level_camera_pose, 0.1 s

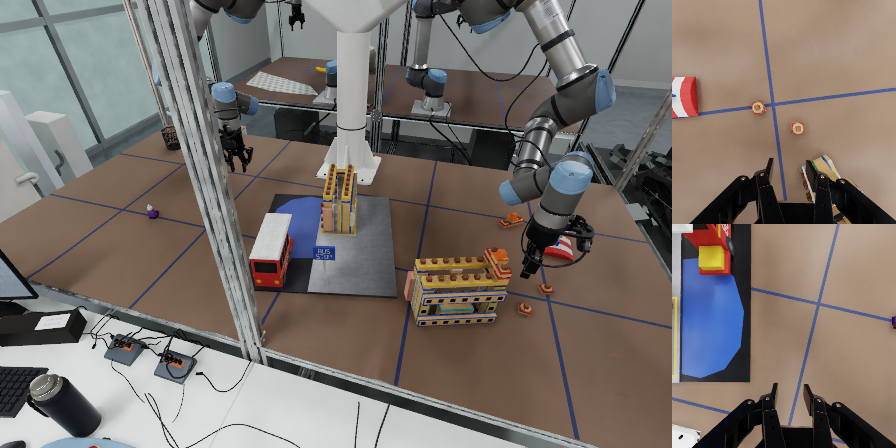R -387 687 1208, 0 100 0, -100 0 10, 45. L 534 708 682, 0 100 0, -45 0 -89, 54. Camera 842, 0 62 78, 100 0 0
R403672552500600500400500510045 L634677421500600500455500411054

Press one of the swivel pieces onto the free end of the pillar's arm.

L639692412500600500460500408054
